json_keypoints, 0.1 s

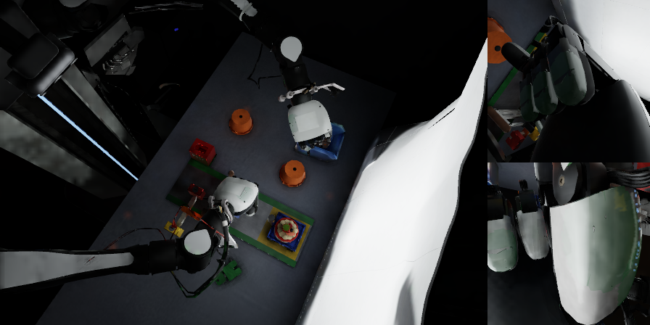R 468 22 99, -32 1 -95, -3 -100 0, 21, tips 34 95 72, 35 49 77, 22 75 8, 38 73 -4, 53 71 -16. L 550 290 142, -4 -4 -100, 67 -74 0, 29, tips 27 -101 79, 26 -46 81, 19 -74 16, 35 -73 4, 52 -73 -8. Camera 571 -108 850, -18 32 -93, 87 49 0
{"right": {"points": [505.7, 20.3, 212.6, 468.3, 42.1, 98.8, 467.0, 1.4, 98.7], "thumb": [34.1, 94.8, 71.6], "index": [34.8, 48.9, 76.5], "middle": [21.8, 75.0, 8.3], "ring": [38.1, 72.7, -4.3], "little": [53.3, 70.7, -16.2]}, "left": {"points": [554.3, 294.4, 261.6, 566.0, 272.0, 141.8, 533.2, 307.9, 141.8], "thumb": [26.8, -100.6, 79.0], "index": [26.2, -45.6, 80.9], "middle": [19.0, -73.7, 16.0], "ring": [35.5, -73.3, 4.2], "little": [51.6, -73.1, -7.6]}}

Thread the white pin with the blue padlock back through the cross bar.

{"right": {"points": [506.2, 19.6, 212.6, 469.4, 59.7, 98.9, 466.9, -17.7, 98.7], "thumb": [33.6, 102.0, 73.1], "index": [34.7, 41.5, 78.8]}, "left": {"points": [554.5, 294.4, 261.7, 567.9, 269.8, 142.0, 531.4, 309.9, 141.9], "thumb": [26.8, -100.5, 79.0], "index": [26.2, -46.4, 80.6]}}
